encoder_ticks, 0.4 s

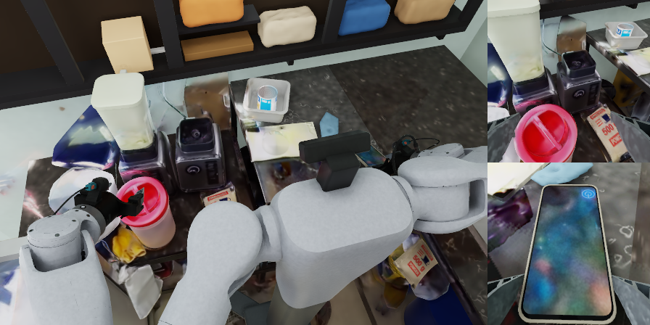R joints -41 24 -9 -125 73 0 0, 287 -359 282, 64 21 -74, 32 -95 0, 76. L joints -3 54 5 -127 -63 23 -45, 259 395 470, 76 -34 -56, -41 -91 -1, 83. Camera -216 222 1168, 56 -15 -81, -25 -97 0
1576,2315,1949,620,2879,2045,2051,76,2016,2664,2106,600,1333,2313,1531,83

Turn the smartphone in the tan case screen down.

1596,2310,1936,618,2889,1987,2019,35,2016,2664,2106,600,1333,2313,1531,83
